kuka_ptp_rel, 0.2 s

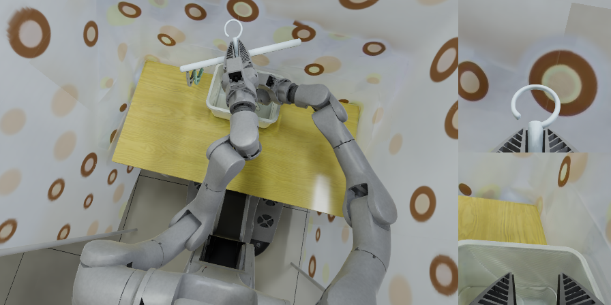R joints -32 -32 -59 -74 24 -12 46, 650 81 194, 27 80 -53, 96 -17 24, 41. L joints 74 -19 26 -123 -10 52 55, 666 92 397, 93 26 -24, 31 -93 20, 14. Camera 177 7 1087, 22 5 -97, 21 -98 0

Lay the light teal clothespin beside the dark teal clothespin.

R: PTP_REL {A1 -4.02, A2 0.04, A3 2.82, A4 4.23, A5 3.78, A6 9.51, A7 0.94}
R: GRIP(43.0)
L: GRIP(0.0)
